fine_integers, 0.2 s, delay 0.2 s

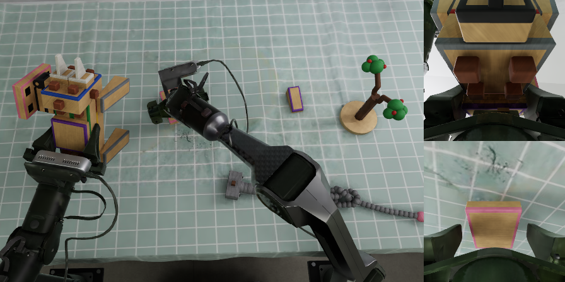R 435 66 55, 47 15 -87, -31 95 -1, 90. L 287 231 249, 98 -21 -3, 21 98 5, 63. Camera 3 -12 856, 38 -1 -93, -3 -100 0
43481,6565,5476,-4146,25931,1026,8964,28690,23117,24861,2082,15855,-1293,6318

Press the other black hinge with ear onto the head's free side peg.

44107,6794,3593,-4110,25923,1067,8930,28500,22562,27323,2476,14784,-1201,2233
